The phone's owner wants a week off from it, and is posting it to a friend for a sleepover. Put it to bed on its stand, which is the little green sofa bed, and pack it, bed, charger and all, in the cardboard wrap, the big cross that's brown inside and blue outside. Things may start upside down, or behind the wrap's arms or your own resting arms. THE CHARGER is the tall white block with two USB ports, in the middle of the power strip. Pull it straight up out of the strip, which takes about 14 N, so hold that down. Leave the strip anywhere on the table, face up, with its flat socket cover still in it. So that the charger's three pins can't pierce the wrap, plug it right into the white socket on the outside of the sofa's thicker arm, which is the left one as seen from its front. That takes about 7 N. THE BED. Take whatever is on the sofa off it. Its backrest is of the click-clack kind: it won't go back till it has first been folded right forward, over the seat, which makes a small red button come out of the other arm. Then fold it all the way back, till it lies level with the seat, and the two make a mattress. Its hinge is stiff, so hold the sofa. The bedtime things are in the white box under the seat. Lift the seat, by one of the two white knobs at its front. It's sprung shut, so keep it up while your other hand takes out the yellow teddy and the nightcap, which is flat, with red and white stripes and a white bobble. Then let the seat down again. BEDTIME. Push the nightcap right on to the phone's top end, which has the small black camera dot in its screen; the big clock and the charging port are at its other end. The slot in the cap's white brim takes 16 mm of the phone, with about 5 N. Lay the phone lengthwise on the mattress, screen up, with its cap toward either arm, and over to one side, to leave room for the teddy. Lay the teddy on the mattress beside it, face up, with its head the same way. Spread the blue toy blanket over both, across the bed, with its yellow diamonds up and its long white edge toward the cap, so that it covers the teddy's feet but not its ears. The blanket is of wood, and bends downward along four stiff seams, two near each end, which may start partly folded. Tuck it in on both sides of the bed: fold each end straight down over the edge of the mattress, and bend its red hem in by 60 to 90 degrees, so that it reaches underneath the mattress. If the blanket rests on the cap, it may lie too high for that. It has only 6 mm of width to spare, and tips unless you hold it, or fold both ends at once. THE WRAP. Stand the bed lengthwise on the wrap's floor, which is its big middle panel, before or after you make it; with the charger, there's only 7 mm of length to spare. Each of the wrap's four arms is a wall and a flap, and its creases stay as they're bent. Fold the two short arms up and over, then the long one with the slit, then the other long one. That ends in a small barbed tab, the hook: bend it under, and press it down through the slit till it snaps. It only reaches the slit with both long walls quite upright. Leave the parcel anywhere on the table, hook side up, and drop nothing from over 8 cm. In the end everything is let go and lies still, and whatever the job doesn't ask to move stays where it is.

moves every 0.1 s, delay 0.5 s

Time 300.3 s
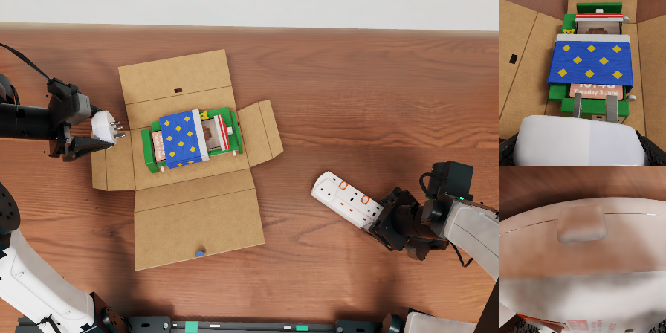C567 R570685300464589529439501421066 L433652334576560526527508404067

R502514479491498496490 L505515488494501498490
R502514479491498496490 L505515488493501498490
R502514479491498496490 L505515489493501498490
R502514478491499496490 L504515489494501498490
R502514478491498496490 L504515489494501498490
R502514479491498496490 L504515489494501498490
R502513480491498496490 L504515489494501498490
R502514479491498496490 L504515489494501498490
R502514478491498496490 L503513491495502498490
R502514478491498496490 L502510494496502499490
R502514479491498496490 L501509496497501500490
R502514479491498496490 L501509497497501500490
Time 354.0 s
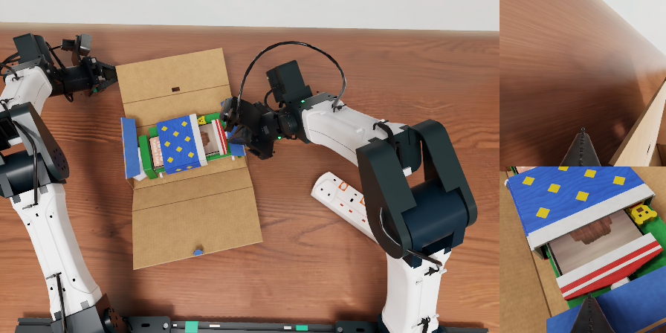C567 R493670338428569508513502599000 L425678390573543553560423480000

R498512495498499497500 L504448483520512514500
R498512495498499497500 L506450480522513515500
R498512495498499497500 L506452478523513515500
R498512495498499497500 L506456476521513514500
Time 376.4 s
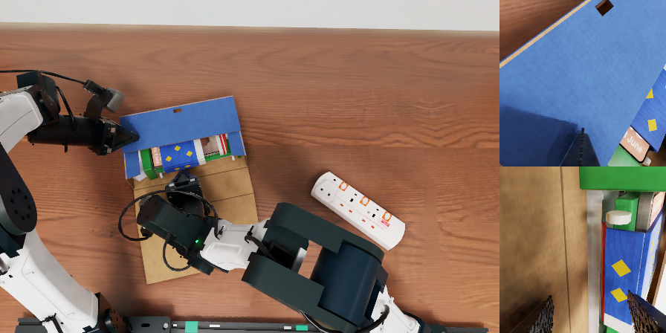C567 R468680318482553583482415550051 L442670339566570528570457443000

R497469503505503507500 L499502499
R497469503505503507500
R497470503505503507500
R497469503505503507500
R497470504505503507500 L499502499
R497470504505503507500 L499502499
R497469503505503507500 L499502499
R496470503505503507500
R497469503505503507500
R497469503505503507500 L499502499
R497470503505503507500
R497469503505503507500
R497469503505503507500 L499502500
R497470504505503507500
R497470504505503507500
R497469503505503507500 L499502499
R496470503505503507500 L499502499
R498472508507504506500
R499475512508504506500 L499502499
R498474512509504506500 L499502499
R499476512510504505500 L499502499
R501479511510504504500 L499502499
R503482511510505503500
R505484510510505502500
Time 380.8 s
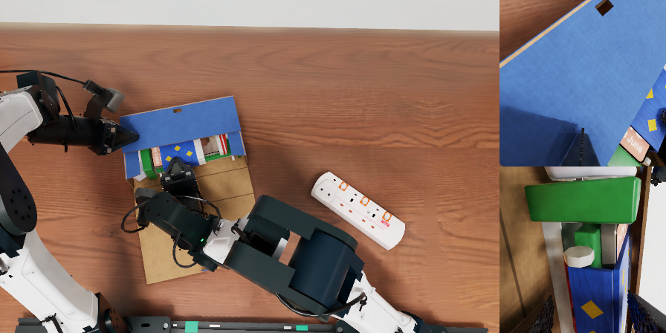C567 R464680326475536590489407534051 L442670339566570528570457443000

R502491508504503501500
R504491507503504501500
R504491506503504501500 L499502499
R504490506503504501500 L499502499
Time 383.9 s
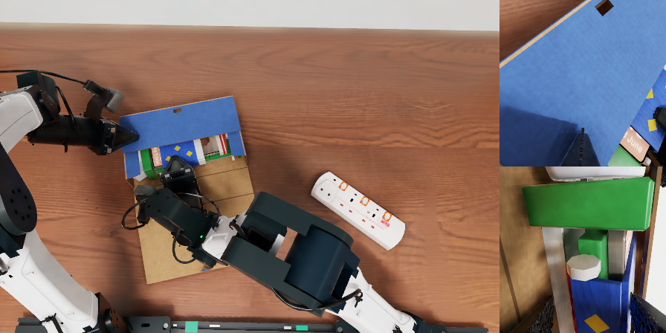C567 R463680328475535590490406533049 L442670339566570528570457443000

R505491503502503500491
R505491503502503500492
R505492503502503500492 L499502499
R505492503502503500492
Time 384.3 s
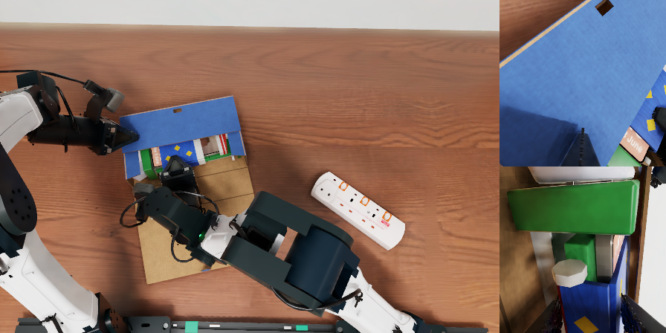C567 R462679328475534591491406532037 L442670339566570528570457443000

R505492503502503500490
R505492503502503500490
R505492503502503500490
R505492502502503500490 L499502499
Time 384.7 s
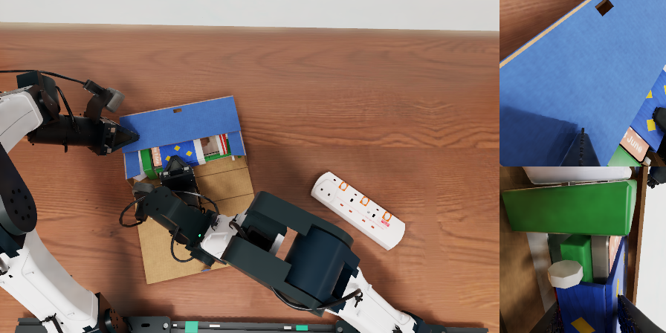C567 R462678328475534591491406532035 L442670339566570528570457443000

R504492502
R504494502501502500514
R504496501502502500514
R504495501502502500510
R503494500502502501500
R502494500502502502500
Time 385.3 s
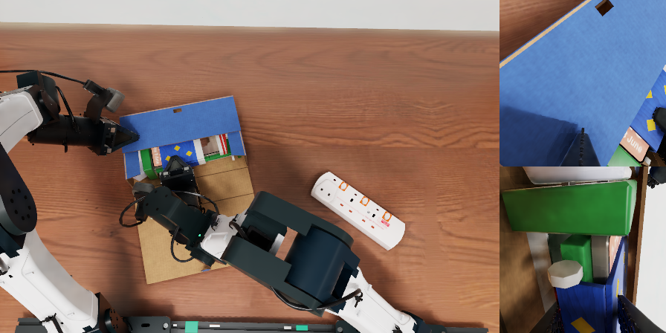C567 R462678328475534591491406532035 L442670339566570528570457443000

R502494500502502502500
R505492493502502502500
R507489487502502502500
R507489487502502502500
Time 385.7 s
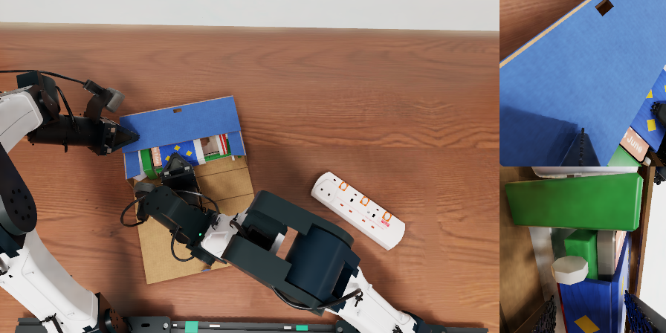C567 R463679329476534591489406533048 L442670339566570528570457443000

R507484486499503502500
R506482484497502502500
R506480483497502503500
R504480484498502505500
R501480488499502506500 L499502499
R500479489499502506500 L499502499
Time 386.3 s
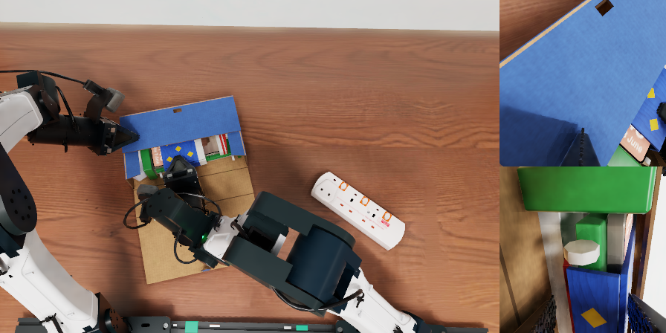C567 R465680328477535591488406533048 L442670339566570528570457443000

R500478489498502505500
R500477488498502506500
R499476488498502507500 L499502499
R497477490499501507500
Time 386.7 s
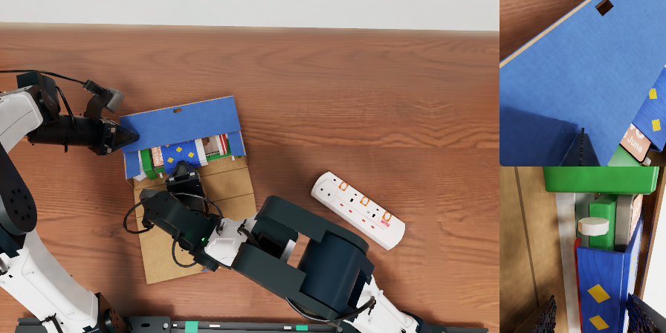C567 R467679324480542589484409539048 L442670339566570528570457443000

R496479492501501507500 L499502499
R495481494502500507500
R495482494502500507500 L499502499
R496482494502500506500
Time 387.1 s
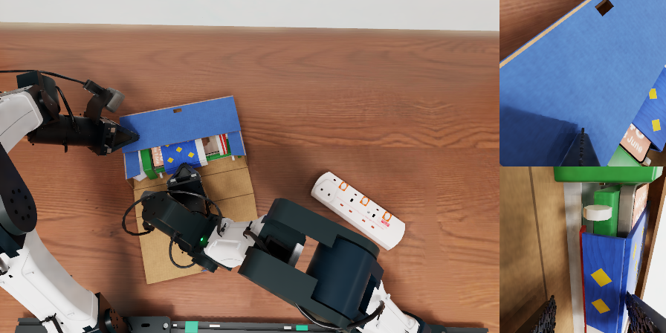C567 R469678322482546587483412544048 L442670339566570528570457443000

R496482494502500506500 L499502499
R495482494502500507500
R495482494502500507500
R496482494502500506500
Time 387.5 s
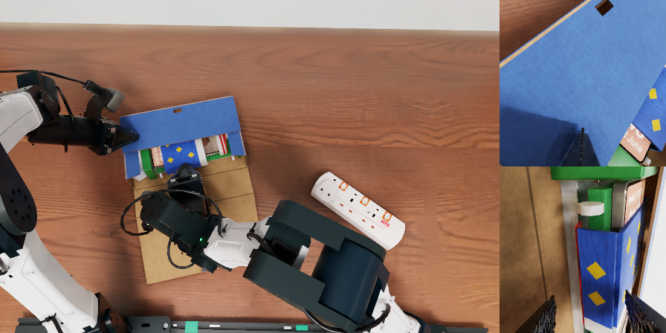C567 R469678321483547586484412545048 L442670339566570528570457443000

R496482494502500506500
R495482494502500506500
R495482494502500506500
R495482494502500506500
R495482494502500506500
R495482494502500506500
R497485495501500506500 L499502499
R499491498501501504500
R501497500
L499502499
L499502499
R509503491494498500478
R516506482488495500478
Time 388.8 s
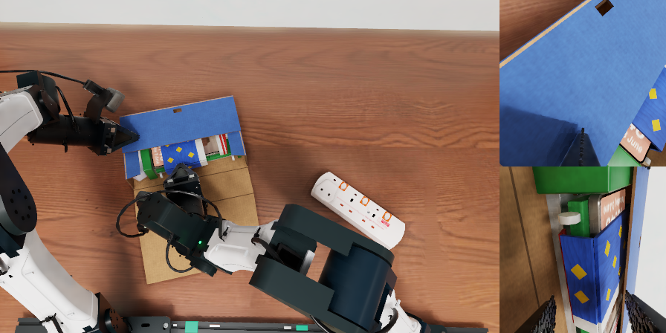C567 R467673320480545587488411544048 L442670339566570528570457443000

R516503476483492503489 L499502499
R511498476480491507500
R507498474478490508500
R507500474477490509500
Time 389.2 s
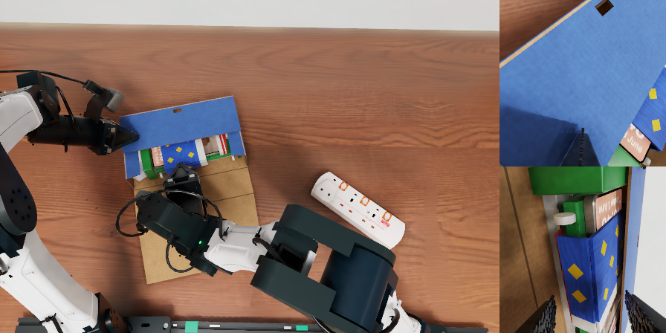C567 R468674319480547586488411545037 L442670339566570528570457443000

R507503472476490509500
R507505470474491508500 L499502499
R506506470473491508500
R505505470474492508500
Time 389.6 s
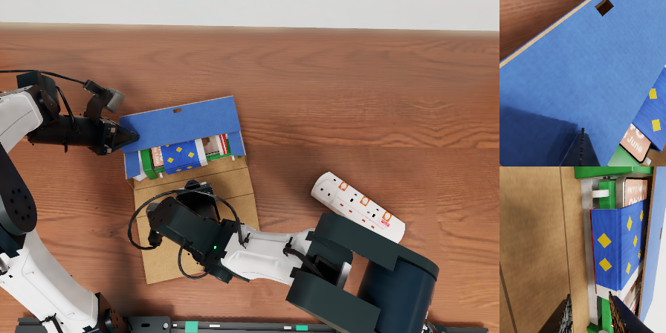C567 R474673310473561574484421559027 L442670339566570528570457443000

R505506469473493508500
R506507468473493508500
R506507468472494508500 L499502500
R507506467472494508500
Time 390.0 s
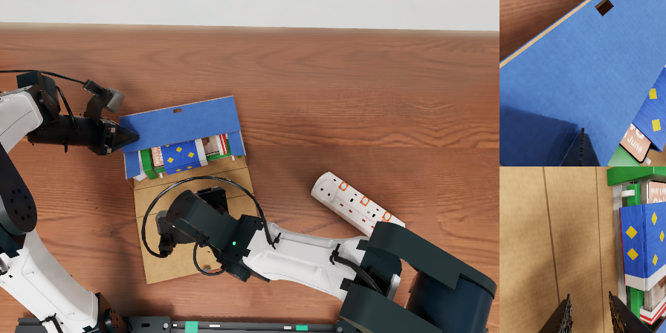C567 R478672302463575555484436575027 L442670339566570528570457443000

R506506467472495508500
R507506467471495508500 L499502499
R508509468471496507500
R508510469473497506500 L499502499
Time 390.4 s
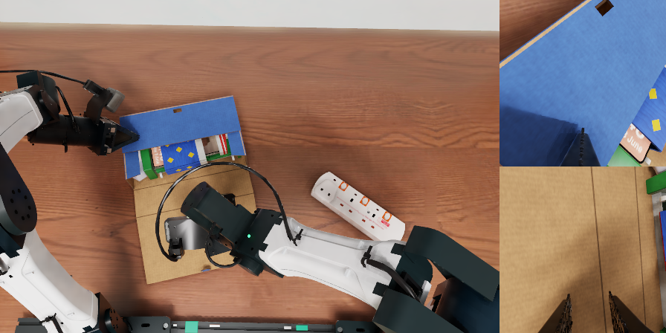C567 R481673293456584533483456588027 L442670339566570528570457443000

R505508474478497505500 L499502499
R504508476480497504500 L499502499
R503508479482498504500 L499502499
R504510480483498503500
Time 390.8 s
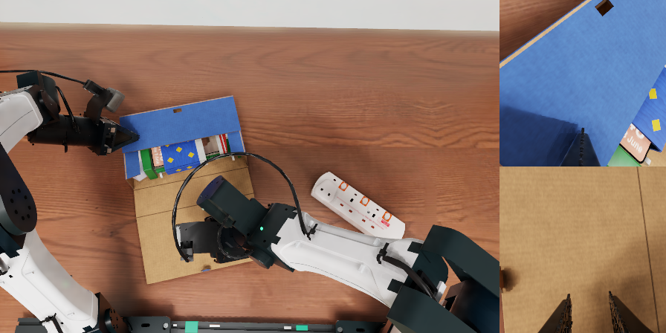C567 R484675285450586509483480596027 L442670339566570528570457443000

R505511483484498502500
R503510488488499501500
R502511489491499501500 L499502499
R501511488493499501500
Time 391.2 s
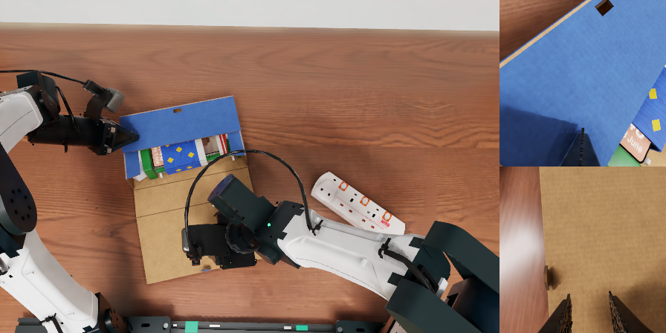C567 R484675279445583493482496598027 L442670339566570528570457443000

R500511487494498501500 L499502499
R501510488494498501500 L499502499
R500509489495498500500 L499502499
R501509491495498500500 L499502499
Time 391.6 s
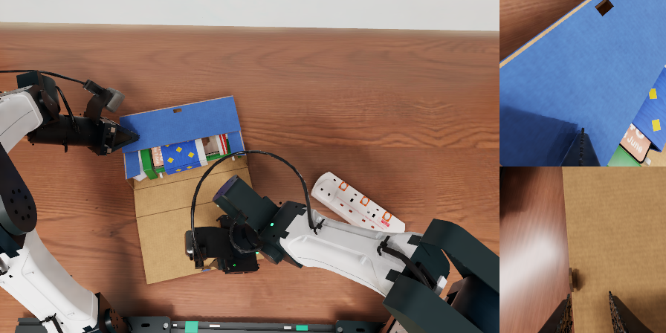C567 R485675276442580486481503598027 L442670339566570528570457443000

R501508492495498500500
R501508493496498499500 L499502499
R501508494496498499500
R501508494496499499500 L499502499
